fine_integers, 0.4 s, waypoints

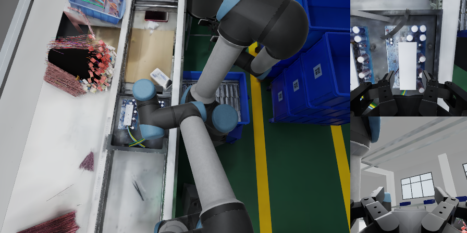R 150 -486 1098, 74 47 48, 59 -80 -12, 85. L 320 -201 828, 0 1 -100, -99 -10 0, 48. Camera 175 10 1648, 5 -26 -97, -98 -19 0
15044,-48628,109769,-13293,-2923,-21461,8484,31983,-20064,82785,-23251,21000,90,4825

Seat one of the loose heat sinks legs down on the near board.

15049,-48640,109775,-13309,-2938,-21454,8500,32044,-20263,84231,-23297,21014,-53,4795
